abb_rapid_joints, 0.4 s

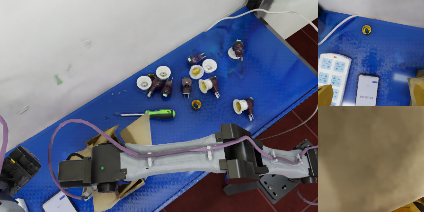R joints 59 143 133 -76 19 -33, 305 166 80, 32 -12 -94, 95 4 31, 22. L joints 24 96 93 -61 6 11, 373 372 227, 44 8 -90, 20 -98 1, 82. Camera 129 149 816, 30 -21 -93, -58 -82 0
T_ROB_R: MoveAbsJ [59.0,142.6,132.7,-76.2,19.4,-33.3], vmax, fine, tool0;
T_ROB_R: g_MoveTo 22.3;
T_ROB_L: MoveAbsJ [23.5,96.3,93.1,-61.2,5.7,10.6], vmax, fine, tool0;
T_ROB_L: g_MoveTo 82.4;

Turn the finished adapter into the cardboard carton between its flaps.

T_ROB_R: MoveAbsJ [58.7,141.6,131.7,-75.1,19.2,-33.0], vmax, fine, tool0;
T_ROB_R: g_MoveTo 0.5;
T_ROB_L: g_MoveTo 82.2;
